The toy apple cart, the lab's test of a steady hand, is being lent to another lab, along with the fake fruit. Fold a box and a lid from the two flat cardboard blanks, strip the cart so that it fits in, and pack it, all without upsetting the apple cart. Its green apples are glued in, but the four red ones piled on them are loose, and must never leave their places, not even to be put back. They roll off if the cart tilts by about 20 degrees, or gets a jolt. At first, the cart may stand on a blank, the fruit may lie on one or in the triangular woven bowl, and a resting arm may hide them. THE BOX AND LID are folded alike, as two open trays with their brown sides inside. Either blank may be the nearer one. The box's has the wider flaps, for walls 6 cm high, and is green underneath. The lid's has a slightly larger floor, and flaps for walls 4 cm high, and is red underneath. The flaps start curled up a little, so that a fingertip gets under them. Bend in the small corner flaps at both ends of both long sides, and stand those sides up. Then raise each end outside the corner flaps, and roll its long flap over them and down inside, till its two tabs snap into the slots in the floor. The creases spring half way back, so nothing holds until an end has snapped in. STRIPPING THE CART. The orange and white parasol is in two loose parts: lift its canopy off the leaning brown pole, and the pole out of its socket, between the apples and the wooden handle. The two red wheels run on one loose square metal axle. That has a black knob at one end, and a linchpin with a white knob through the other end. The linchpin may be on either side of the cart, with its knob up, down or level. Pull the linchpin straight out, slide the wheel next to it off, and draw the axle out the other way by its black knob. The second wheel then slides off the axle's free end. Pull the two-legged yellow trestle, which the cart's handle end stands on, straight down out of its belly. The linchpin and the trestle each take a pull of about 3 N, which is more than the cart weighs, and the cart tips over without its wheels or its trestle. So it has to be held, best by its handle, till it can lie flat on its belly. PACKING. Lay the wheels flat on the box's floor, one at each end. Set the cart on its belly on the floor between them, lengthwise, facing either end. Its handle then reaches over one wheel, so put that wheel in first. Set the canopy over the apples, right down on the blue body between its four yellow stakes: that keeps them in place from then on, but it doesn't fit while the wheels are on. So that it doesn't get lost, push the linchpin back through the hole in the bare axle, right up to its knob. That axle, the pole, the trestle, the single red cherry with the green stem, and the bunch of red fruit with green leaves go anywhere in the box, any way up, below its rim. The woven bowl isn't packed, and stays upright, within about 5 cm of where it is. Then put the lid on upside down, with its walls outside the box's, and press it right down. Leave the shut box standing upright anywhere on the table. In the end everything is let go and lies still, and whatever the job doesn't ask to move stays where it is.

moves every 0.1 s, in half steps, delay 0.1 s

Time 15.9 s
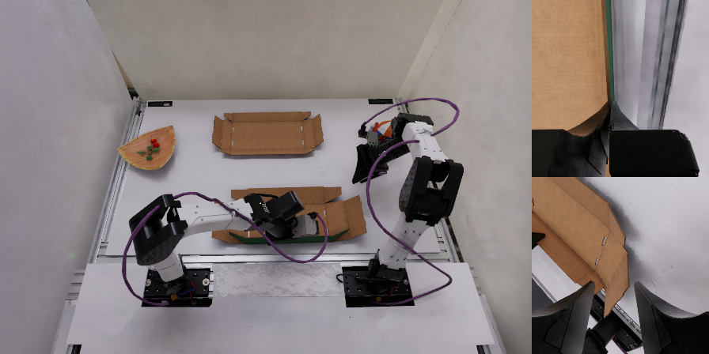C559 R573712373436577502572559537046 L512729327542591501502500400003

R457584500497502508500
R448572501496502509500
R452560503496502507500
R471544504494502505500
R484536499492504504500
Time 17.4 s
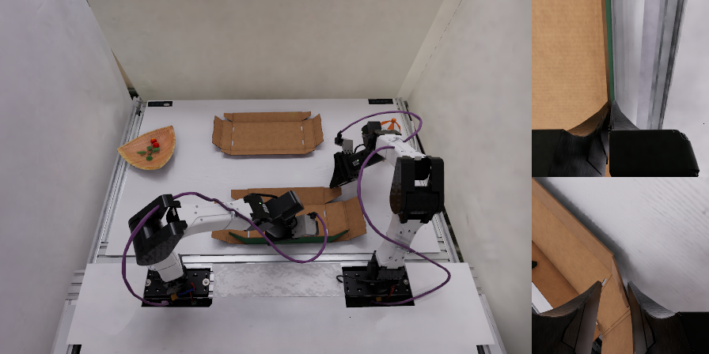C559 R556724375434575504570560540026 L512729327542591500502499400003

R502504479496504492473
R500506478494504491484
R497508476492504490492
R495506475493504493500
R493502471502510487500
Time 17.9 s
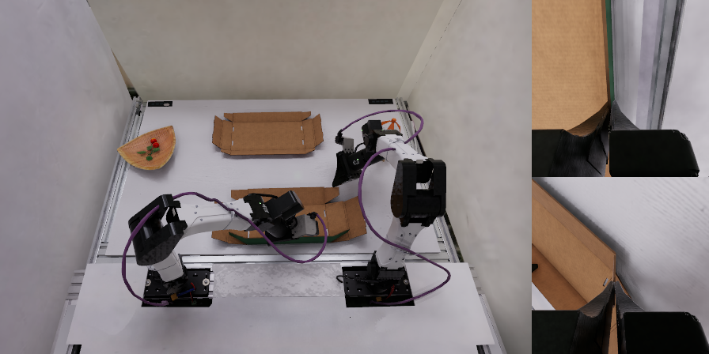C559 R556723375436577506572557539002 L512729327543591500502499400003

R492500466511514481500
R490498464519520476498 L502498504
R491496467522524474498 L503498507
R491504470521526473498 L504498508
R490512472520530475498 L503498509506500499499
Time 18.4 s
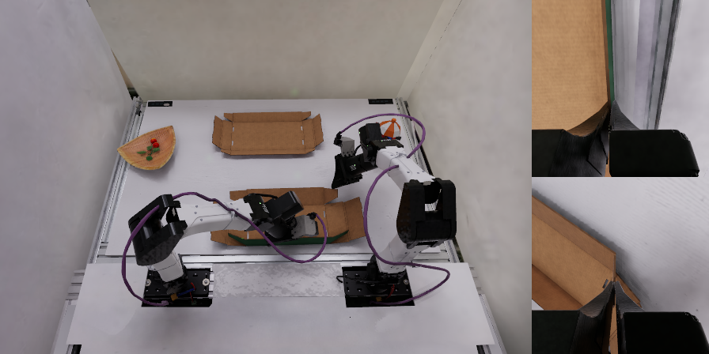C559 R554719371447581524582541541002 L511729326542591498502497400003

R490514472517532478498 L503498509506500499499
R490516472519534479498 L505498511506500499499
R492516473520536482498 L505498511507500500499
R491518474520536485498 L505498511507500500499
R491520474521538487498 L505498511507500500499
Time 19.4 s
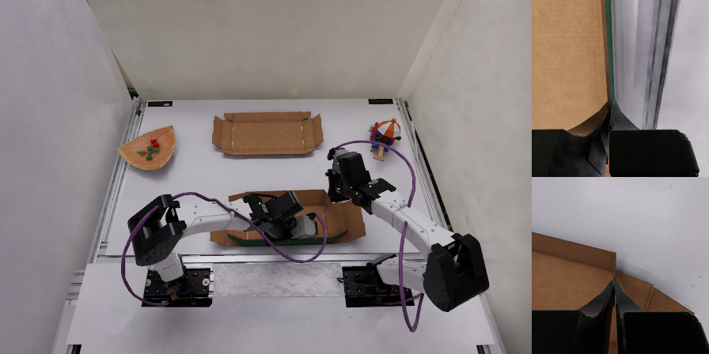C559 R551717364476578559596511524006 L511729326542591498503496400002

R512526493495504504528 L508498513508500498499
R517526492496504499500 L508498513508500498499
R533502486497504498500 L508498513508500498499
R550478480499506497500 L508498513508500498499
R565464469499506494500 L508498513508500498499
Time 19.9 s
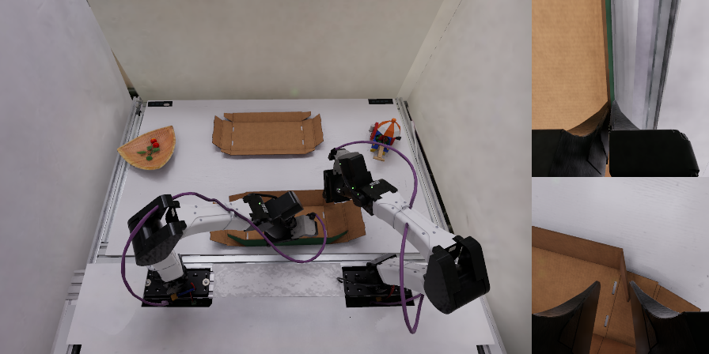C559 R551715362472577558596516525034 L511729326542591498503497400003

R571458463500504493500 L507498512507500497499
R551488426487508494486 L508498510506500499499
R529518389473514496486 L507498507
R510534357461516500477 L507498504
R501546339454520503486 L507498504
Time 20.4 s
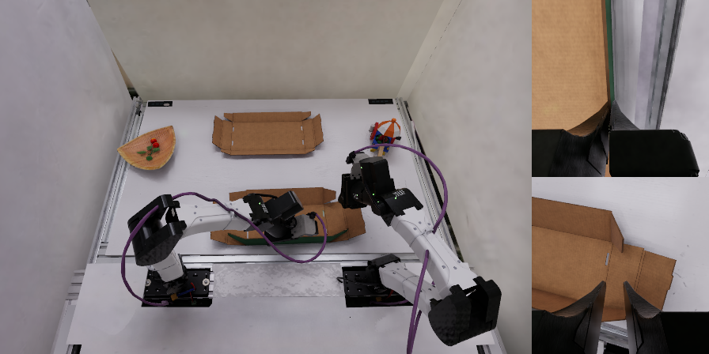C559 R557707349471577557595520522017 L511729327542591500503499400003

R505562339450526502483 L507498504
R511572345450530500493 L505498503
R511608399458530501500 L507498504
R510636449468526500500 L506498502
R511608520482524495500 L506498502
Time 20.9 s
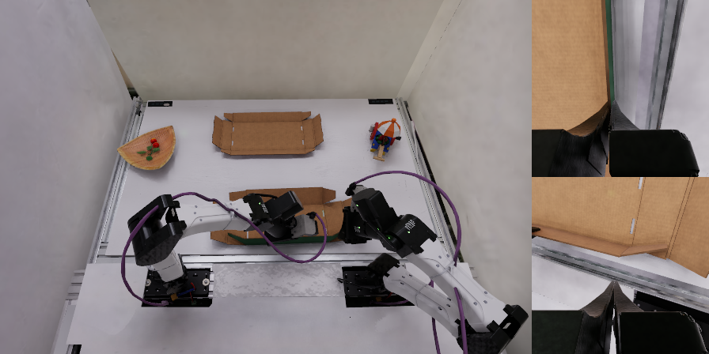C559 R554717323466586539594531514000 L511729327542591500503499400003

R504550573498516496500 L506498502
R493500609512510501500 L506498502
R492494618516502498500 L506498502
R492490615517498500500 L506498502
R493490614518496498500 L506498502
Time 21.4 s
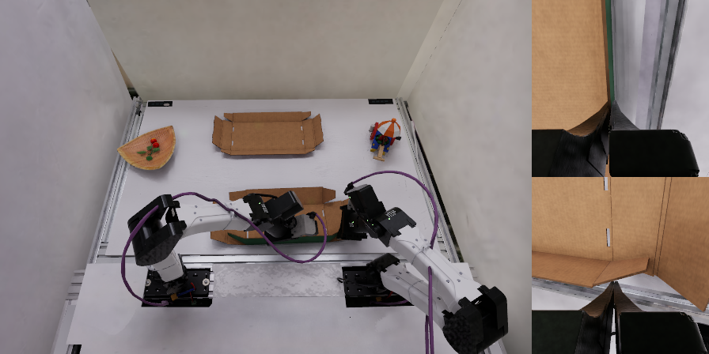C559 R555725333472589535596529503000 L511729327542591501504500400003

R498442581518498498500 L506498499
R503392546516500498500 L506498499
R542394541498492513523 L506498499
R587432542476484525523 L506498499
R626494539449476533540 L504500498
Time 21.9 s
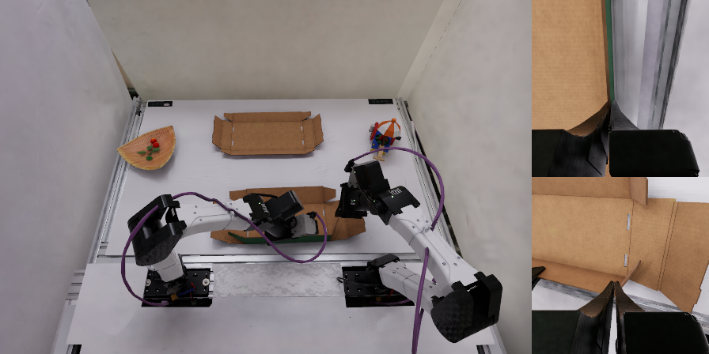C559 R559706347466584543593535505021 L511729328542591502503501400003

R623524526436460541525 L502502497
R579518508447450546518 L501504496
R553498500466454547500 L499504497
R520484485485466533500 L499504497
R504486476490478522500 L499504497
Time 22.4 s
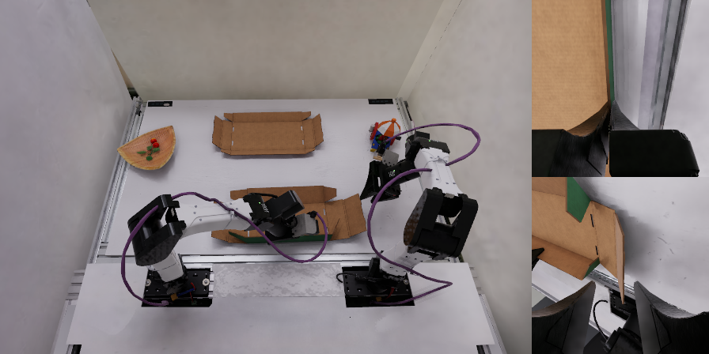C559 R579710356445583510583555503045 L512728328542591502503501400003

R495496472491488513500 L501504496
R494500477492492509500 L499504497
R498510474486496503500 L499504497
R499520470480498501500 L499504497
R499520470480500501500 L499504497
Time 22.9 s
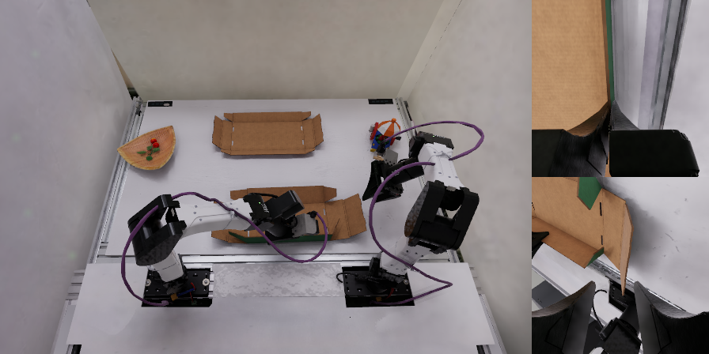C559 R579708354441581506581558507045 L512728328542591502503501400003

R500520471481500499500 L499504497
R499520473481500499500
R499520473481500499500 L499502497
R499520473481500499500
R500520471481500499500
R500520471481500499500
R500520471481500499500
R499520473481500499500
R499520473481500499500
R500518476483500500500
R500516478484500502500
R500516478484500502500
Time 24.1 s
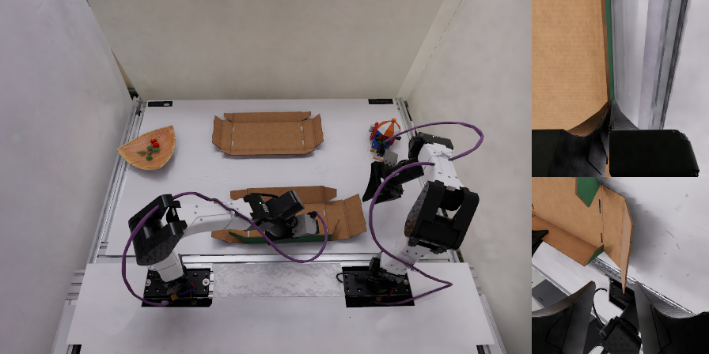C559 R579709353442581505581558506045 L512729328542591501503500400003

R500516478484500502500
R499516480484500502500
R499516480486500500500
R499516480486500500500
R499516480486500500500
R499516480487500501500
R499516480487500501500
R499516480487500501500
R500516483487500501500
R500516483487500501500
R500514486487500501500
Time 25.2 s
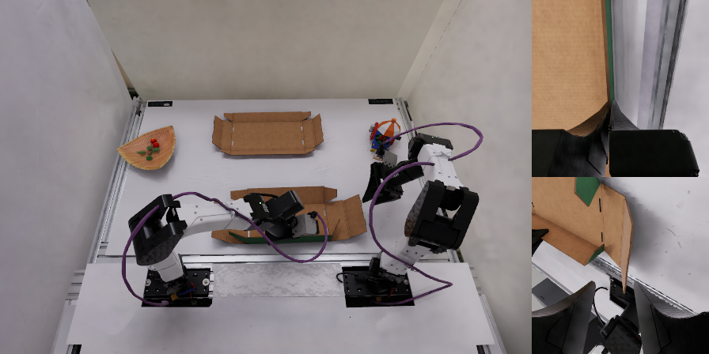C559 R578709352441581503581558506045 L512729327542591501503500400003

R500512486490500500500
R500510486490500500500
R500510486490500500500
R501510488490500500500
R501510488490500500500
R501510488490500500500
R501508488491500499500
R501508488491500499500
R501508488493500500500
R500508490493500500500
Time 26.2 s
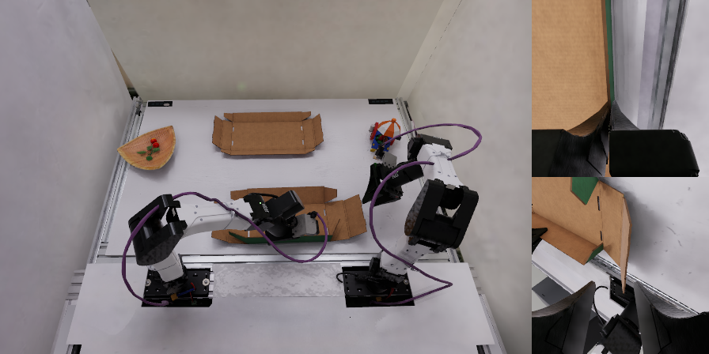C559 R579710352442581502581558505045 L512729327542591501503500400003

R500506490493500500500
R500506490493500500500
R500506490493500500500
R500506490493500500500
R498506492494500501500
R498506492494500501500
R498506492494500501500
R500504493
R500504493
R499504494
R501504496
R501504496
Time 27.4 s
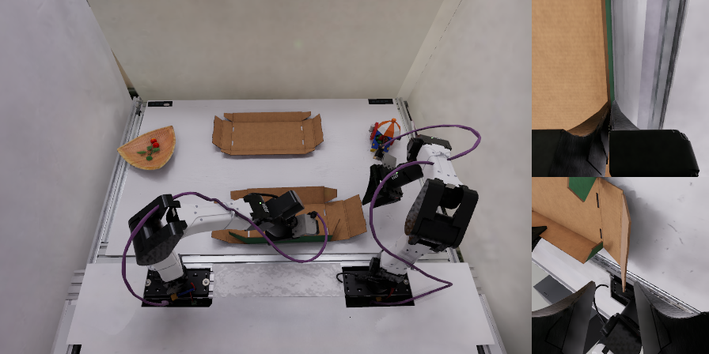C559 R578710351441581500581559504045 L512729327542591501503500400003

R499502497
R501522498502500508500
R503540499507500514500
R491556499508500517500
R484560506511498520500
R472554517514500515500
R463548523515502510500
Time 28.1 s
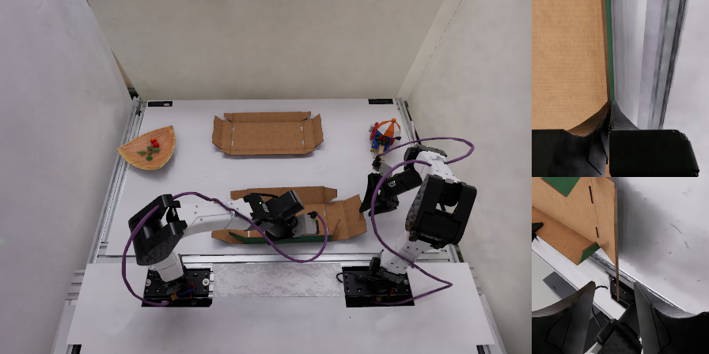C559 R576719347435576497576565500045 L512729327542591501503500400003

R464538524515502506500
R466530525514502505500
R479512527513504487485
R488496525516504470485
R488484525517504454473
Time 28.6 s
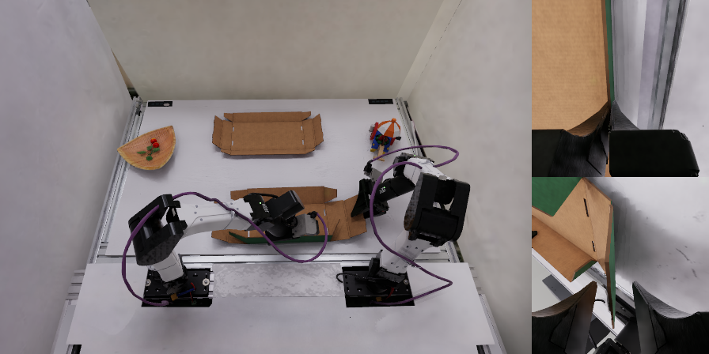C559 R571726347437578497578563502031 L512729327542591501503500400003

R492476526518506445484
R493476529518510442482
R496480531513514441493
R496482527511514442495
R496480524511514442500
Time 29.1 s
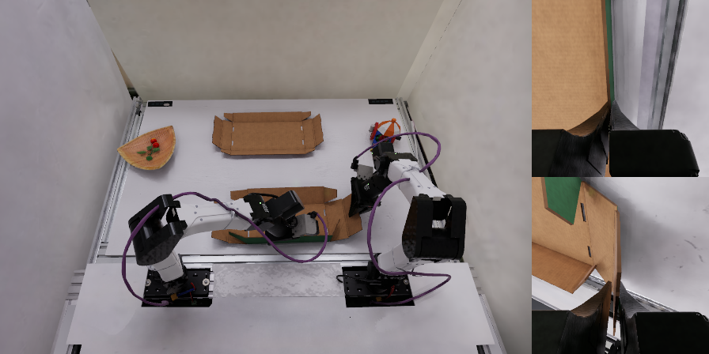C559 R567723346466594498594534507008 L512729327542591501503500400003

R498482528511514442500
R496488527508514442500
R496488527511514442500
R495492525511514442500
R496496524511514442500
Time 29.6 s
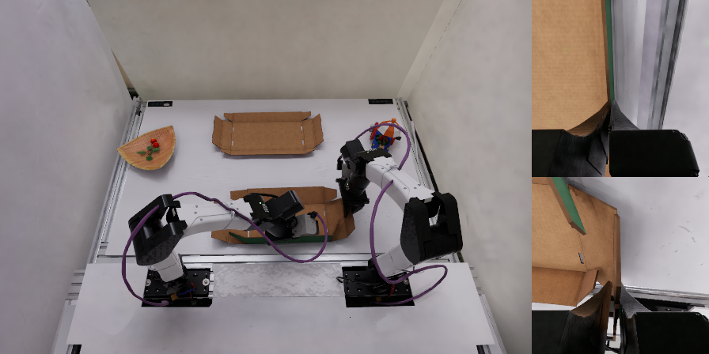C559 R563723346499600498600502507008 L512729327542591501503500400003

R498496525512514443500
R498500525513514441500
R496504524515512442500
R496504524515510445500
R494504523515510452500
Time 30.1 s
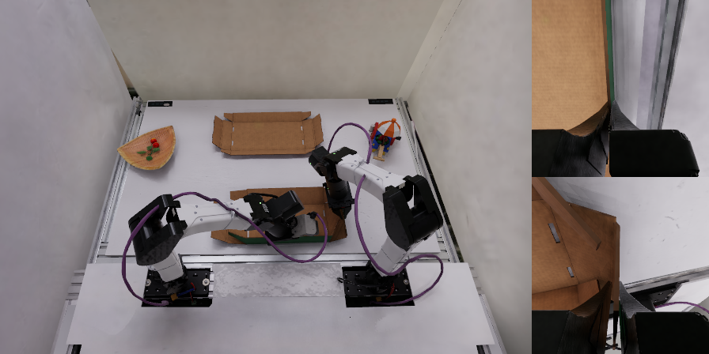C559 R562726346534594497594466507008 L511729327542591501503499400003

R493502524516510462500
R491498523516508477500
R490496525517506490500
R489494524516506498500
R489492524514504500500
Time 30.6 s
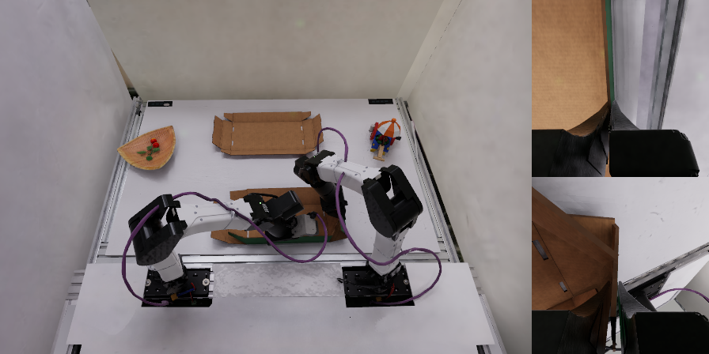C559 R563727346550587497587450505008 L511729327542591501503499400003

R491494520513502499500
R494498515510502500500
R498498511508502498500
R497498512508500498500
R497498512508500498500
R497498512508500498500
R497498512508500498500
R497498512508500498500
R498498511508500498500
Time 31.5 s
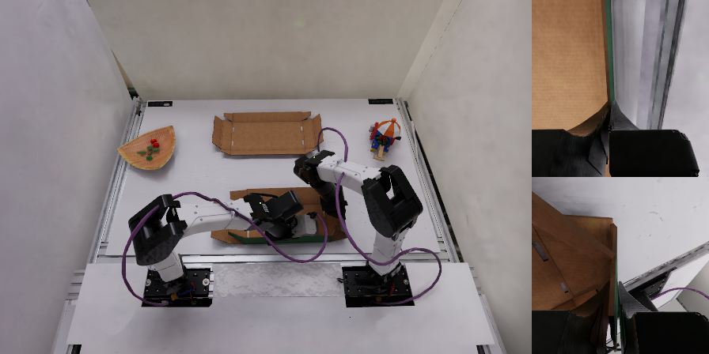C559 R563727346550586498586450503008 L511729327542591501503499400003

R498500511506500499500
R496500509
R496500509
R496500509
R496500509
R496500509
R497500508
R497500508
R496500507
R497500508
R492492512506500519510
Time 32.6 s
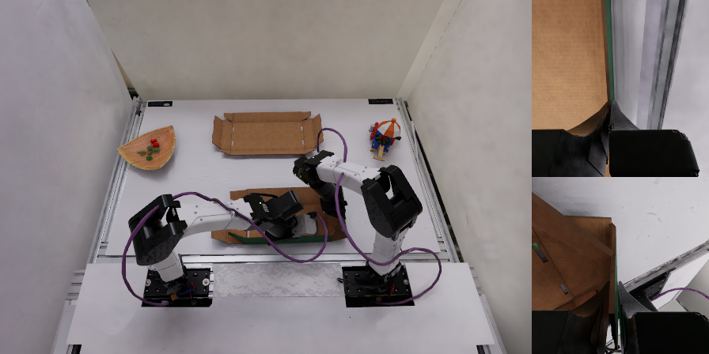C559 R563727346551586499586449503008 L511729327542591501503500400003

R487486515510500536510
R487476515508498544516
R490464510508498549509
R485440504505496539510 L497502498
R481422492499494530500 L492504494
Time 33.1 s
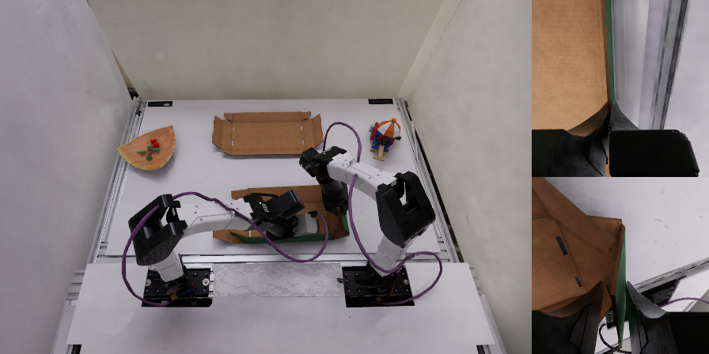C559 R561723349536593504593464499026 L513728328544590502503501400003

R483412508491498523508 L490504493
R491404528485504522505 L489504495
R502426550483510522517 L489504495
R513460559478512521514 L489504495
R515490546476510518510 L490504493
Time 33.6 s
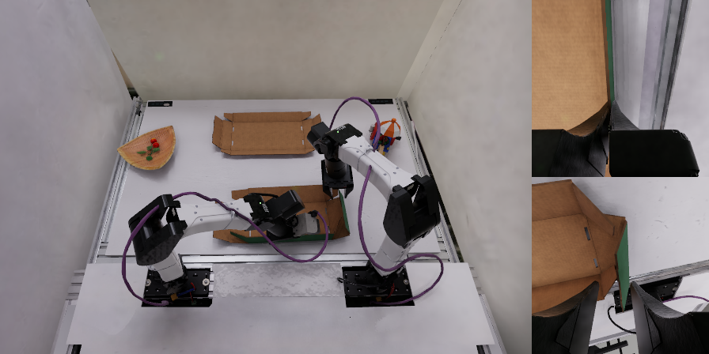C559 R557708360521598504598479493046 L513728328544590502503501400003

R510498550478508521514 L489504495
R504494558483508525513 L489504495
R502492557488508525510 L489504495
R503504563488510528514 L489504495
R501518559485510529513 L489504495
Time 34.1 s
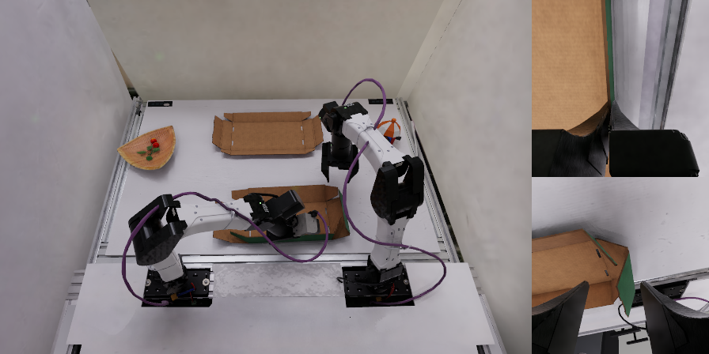C559 R558709373511599495598489486063 L513728328544590502503501400003

R500518550486508527510 L489504495
R496540531488510525513 L490504493
R492558509488512525512 L490504493
R489568502491514528508 L489504495
R488582499491512523500 L489504495
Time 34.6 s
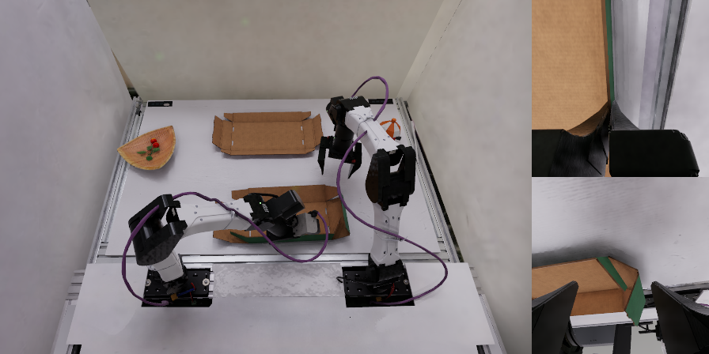C559 R557717380499599488598498479084 L513728328544590502503501400003

R492584502494510520500 L489504495
R492574504499508516500 L490504493
R492560504501506513500 L489504495
R497538505502506511500 L489504495
R498532503503504509500 L489504495
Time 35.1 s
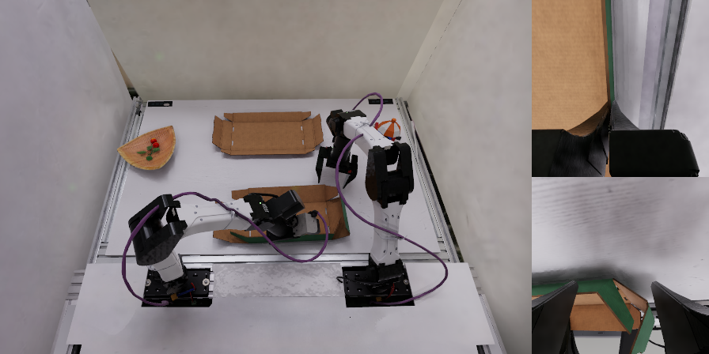C559 R556730379494599485597502475084 L513728328544590502503501400003

R499530497500504510500 L489504495
R501530491499502509500 L489504495
R500526493497502508500 L491504496
R500524493500502507500 L489504495
R500520493498502506500 L490504493
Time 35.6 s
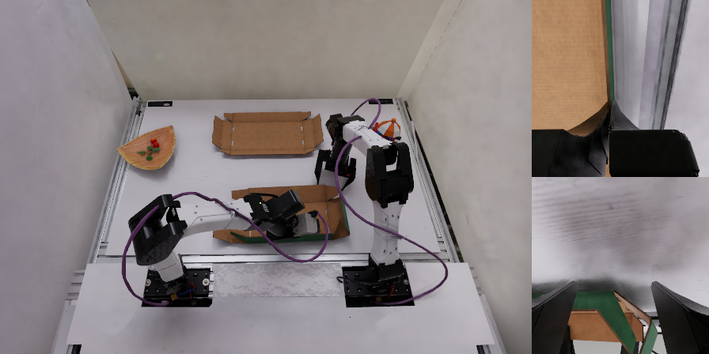C559 R556734379493599486597504474084 L513728328544590502503501400003

R501516491497502508500 L489504495
R500508493497502508500 L491504496
R499506494498502506500 L491504496
R500506493497502508500 L489504495
R505506486495500504500 L490504493
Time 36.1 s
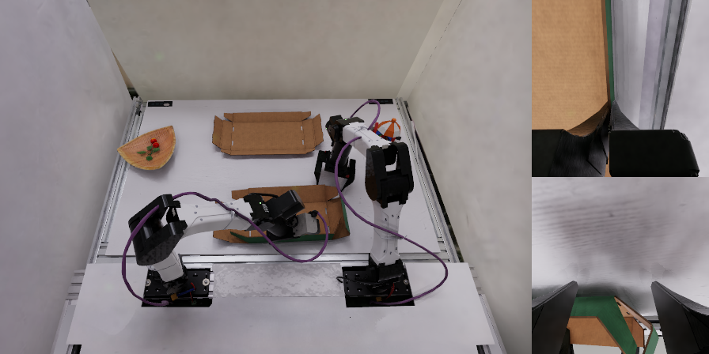C559 R556735379492599487596504474084 L513728328544590502503501400003

R509504480493498500500 L491504496
R509504480491498499500 L489504495
R508504481493498500500 L489504495
R507504483493498500500 L491504496
R507504483493498500500 L490504493
R507504483493498500500 L489504495
R505504482494498501500 L490504493
R505504482493500503500 L491504496
R505504482493500503500 L489504495
R504504483493498503500 L491504496
R504504483493498503500 L491504496
R504504483493500503500 L489504495
R504504483493500503500 L491504496
R504504483493498503500 L489504495
R504504483493498503500 L489504495
R507488478496498509500 L490504493
R511472473498496518500 L490504493
R511466466500494529500 L489504495
R509456465506494538500 L491504496
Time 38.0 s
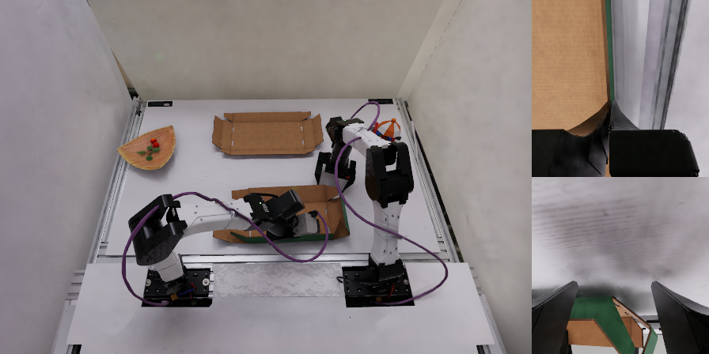C559 R557736377491598484597505474084 L513728328544590502503501400003

R506452470514494541500 L491504496
R499456477516492540500 L489504495
R493464478516490540500 L488504499
R491470477514490541500 L487504501501498506499
R491474463514494543500 L486504503501496506499
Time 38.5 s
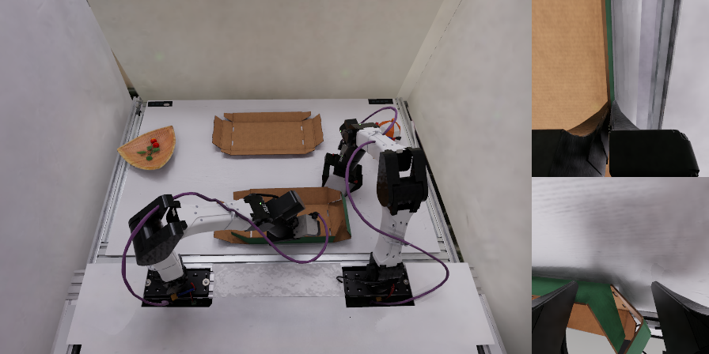C559 R558732373474596490594522476084 L513728327545589500500499400003

R492474448516496545500 L487504505501496506499
R490480440517496531500 L486504507501494506499
R487486441516496518500 L488504511504492505499
R480478465514494500500 L488504514504490505499
R478472483508494488500 L490502515504490505499
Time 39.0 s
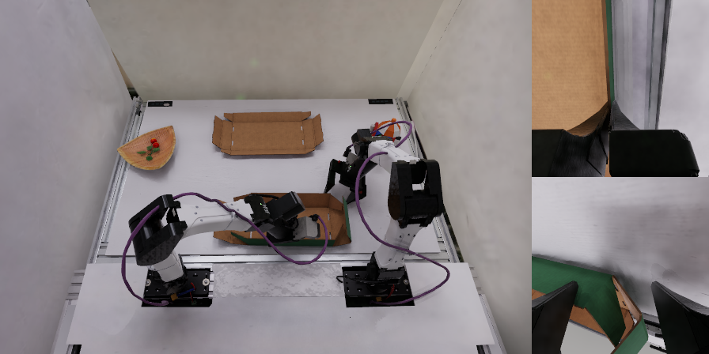C559 R559731365463593497590535476084 L513728325544590497498498400003

R475478490499494477500 L490502515505490503499
R477486491493496471500 L490502515505490503499
R474480492494500467500 L490502515505490503499
R473482489491502463500 L490502515504490505499
R471480483493502461500 L490502515504490505499
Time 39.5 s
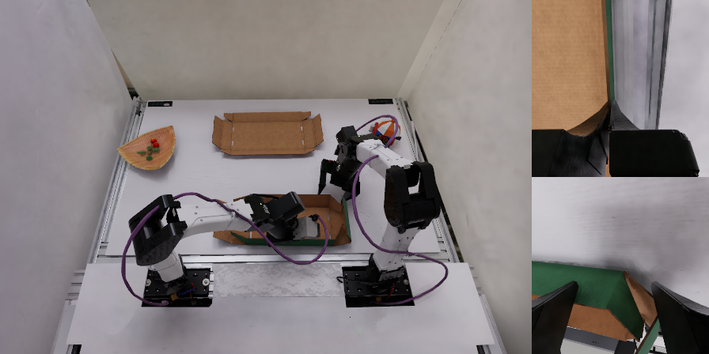C559 R552728365480598498596519480084 L513728325544590497498498400003

R469478481493502461500 L491502513502490504499
R464478482496502471500 L491502513502492504499
R461478483498504482500 L492502512503492502499
R468482483500504490500 L491502513503492502499
R472490481497502501500 L492502512503492502499
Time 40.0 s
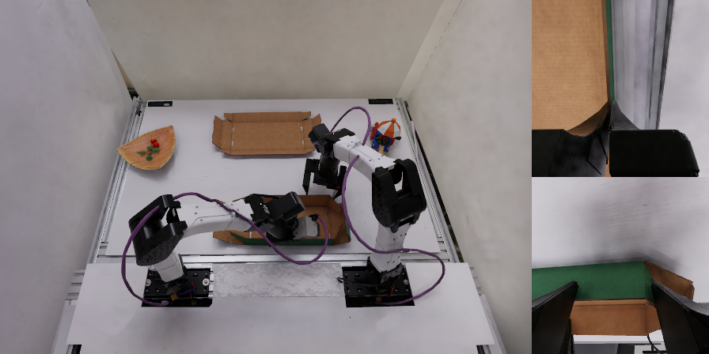C559 R544726365498600500598502481084 L513729326543590498499498400003

R470496480494502508500 L494500513503494502499
R467498480493500514500 L494500513503494502499
R465500481493498517500 L494500513503496502499
R463502480492496519500 L495500514504496501499
R461504479491496520500 L497498515504496501499
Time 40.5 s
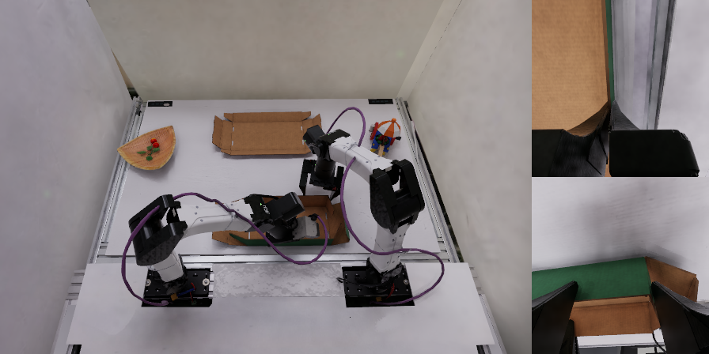C559 R542726364499600500598501480084 L512729325542591498501498400003

R466504479492496519500 L498498513504496501499
R469504479490496518500 L500498514
R471504478492496516500 L501498513
R474504478492498516500 L501496513
R480504477489498512500 L501498513
R485506473489498509500 L501498513
R487506472488498507500 L501498513
R487506472488498507500 L501498513
R487506472488498507500 L501498513
R487506472488498507500 L501498513
R487506472488498507500 L501498513
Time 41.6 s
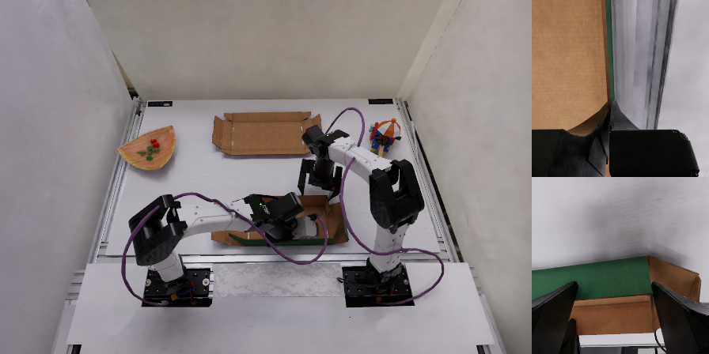C559 R541726365497600501598503480084 L512729325542591498501498400003

R488506475490498508500 L502498511
R490504479490498508500 L503498509
R493502486494498505500 L503496509
R496498492497498505500 L503498509
R496498492497498505500 L502496508
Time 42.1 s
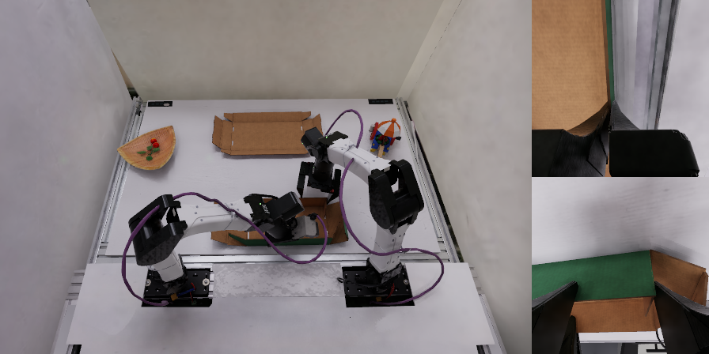C559 R540726363496600498598504480084 L512729326542591499502498400003

R496500492497498505500 L503496509
R496500492497498505500 L503498509
R496500492497498505500 L503496509
R496498495 L502498508
R496498495 L503496507
R496498495 L503496509
R496498495 L502498508
R496498495 L503496509
R496498495 L503496507
R496498495 L504496508
R496498495 L503498509
R498498496 L503496509
R498498496 L503496509
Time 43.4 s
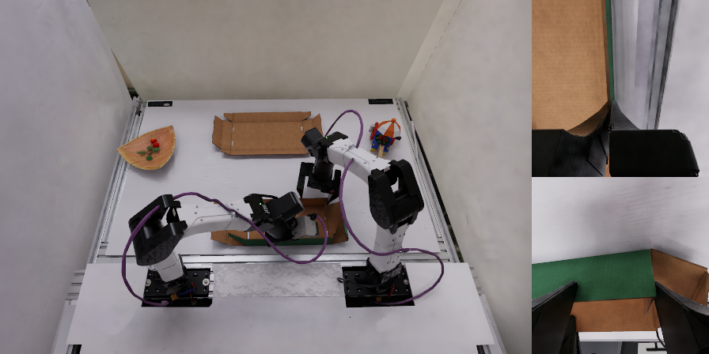C559 R540727362495600497598504480085 L511729326542591499502498400003

R497498498 L504496508
R498496499 L503498509
R497496498 L503496509
R497496498 L502498508
R498496499 L503496509
R500490529499496502500 L504496508
R502482557496492502500 L503496509
R502478569496492502500 L503496509
R508476578501492503500 L503496507
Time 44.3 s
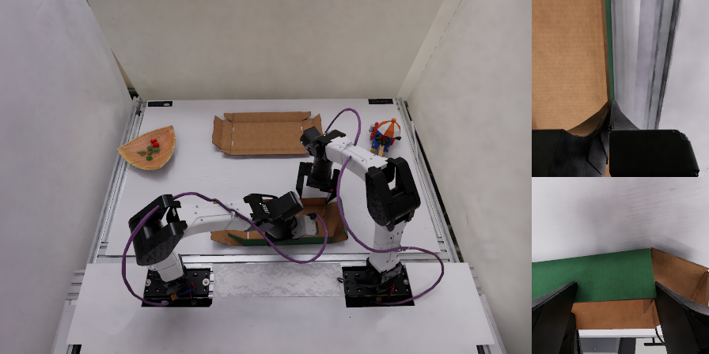C559 R538727365495600491598503482085 L511729327542591500504498400003

R520474577503494502500 L506496502
R529474582507492500500 L507498497
R535476587508494498500 L506498492499506497499
R559496567504498498500 L505498489498506499499
R581512545499504497500 L503498488497506498499
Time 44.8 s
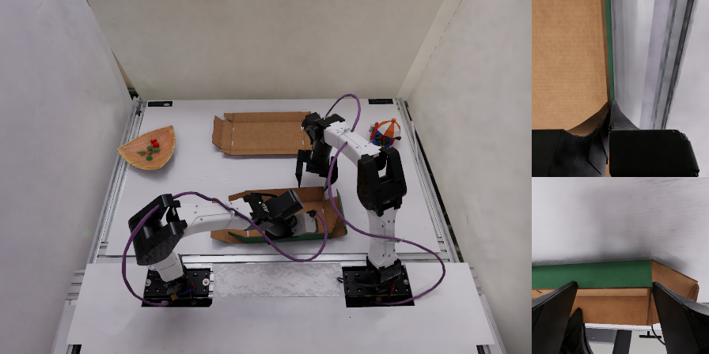C559 R539725376490599489599509485085 L511729329542591503505501400003

R600522531496508495500 L503498488496506499499
R605524528497510493500 L502498487496506499499
R592524521500508490500 L503498488496506499499
R571526510504510491500 L502498487496506499499
R555528504508514491500 L502498487496504499499
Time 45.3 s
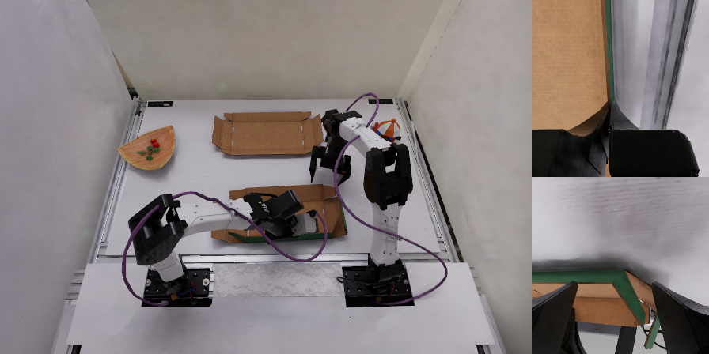C559 R551728378486598484597511478085 L511729329542591503505501400003

R544528503511512491500 L502498487496504499499
R540516505512510489500 L504498491
R535500505511504488500 L504498493
R534492506509502487500 L503498495
R534488504506502487500 L503498495
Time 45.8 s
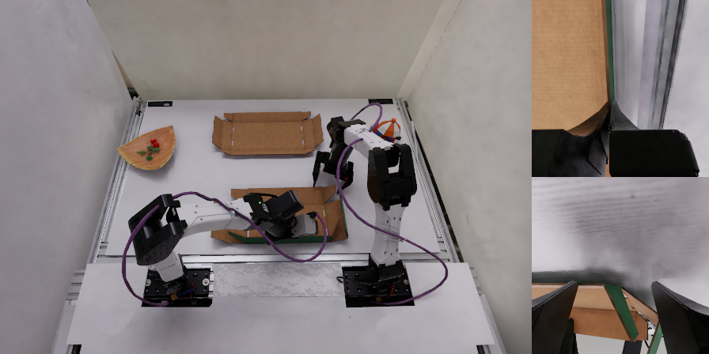C559 R552734377483598488596513474085 L511729327542591500502499400003

R534486504505502486500 L503498495
R536492500503502485500 L503498495
R537496496500500483500 L503498495
R539500493498500482500 L503498495
R538506490496500481500 L502498497
R541510486493500478500 L502498497
R541512486493498478500
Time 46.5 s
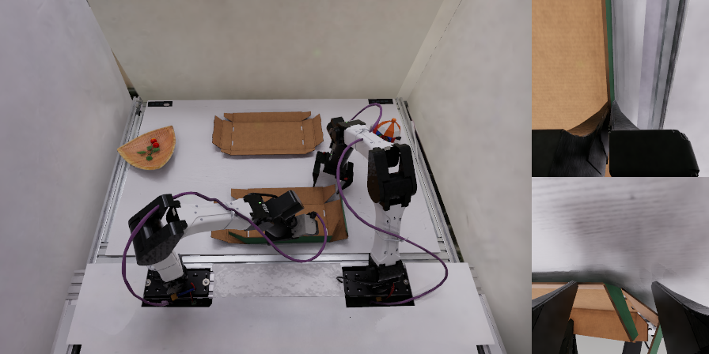C559 R552734376483598486596513473085 L512729328542591501503500400003

R538510494496498478500
R536510500499498480500 L499500494
R537510503501500481500 L497500493
R539508507502500479500 L497500493
R537508506504500481500 L496500495
